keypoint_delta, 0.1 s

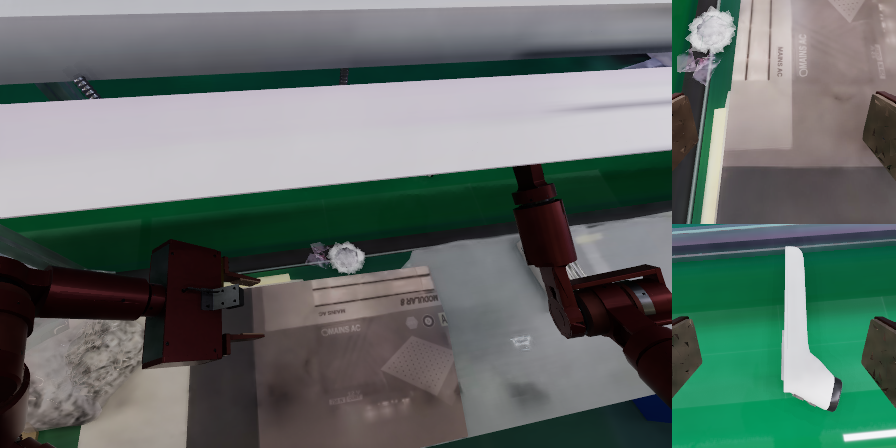R 266 585 504, -5 77 64, 100 0 8, 74. L -88 495 99, 63 77 10, 17 -1 -99, 74. Base. Head -10 64. Camera 655, 7 89 44, 100 -8 0

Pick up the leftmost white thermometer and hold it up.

R500500500505500501496500500 L500500500 B500500500 E500499
